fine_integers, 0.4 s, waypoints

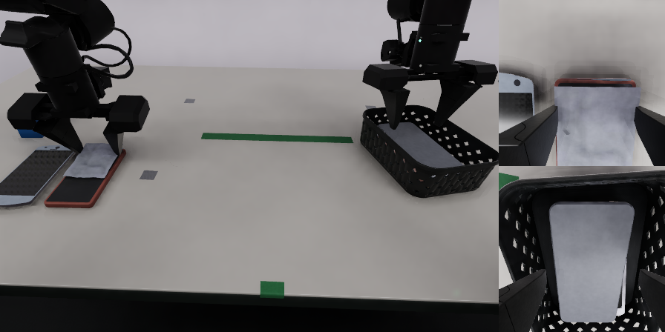R 355 -258 68, -14 -3 -99, 17 -99 0, 79. L 317 267 27, 17 1 -99, 0 -100 -1, 63. Camera -100 10 302, 81 1 -59, 2 -100 1
35509,-25846,6849,31074,2641,-2223,7906,31699,26684,2662,-31227,21,-2703,6266

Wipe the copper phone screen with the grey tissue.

35512,-25845,6857,31070,2641,-2231,7980,35836,26690,2793,-31097,17,-3850,5840
